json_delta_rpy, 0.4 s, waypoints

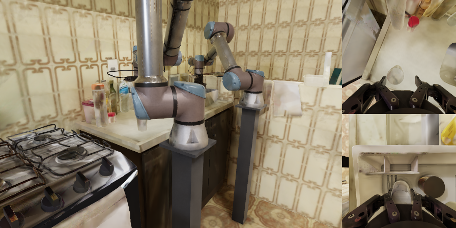R 497 -529 214, -1 0 -100, 100 -1 -1, 57. L 401 235 265, 2 -2 -100, 36 -93 3, 87. Camera -404 1016 546, 59 -76 -28, -79 -61 0

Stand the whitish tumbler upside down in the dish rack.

{"right": {"position": {"x": 0.0, "y": 0.0, "z": 0.1}, "rotation": {"roll": 0.0, "pitch": -0.1, "yaw": 0.0}, "grip": 0.19}, "left": {"position": {"x": -10.8, "y": 14.9, "z": -2.1}, "rotation": {"roll": 1.4, "pitch": 1.6, "yaw": 1.0}, "grip": 1.00}}
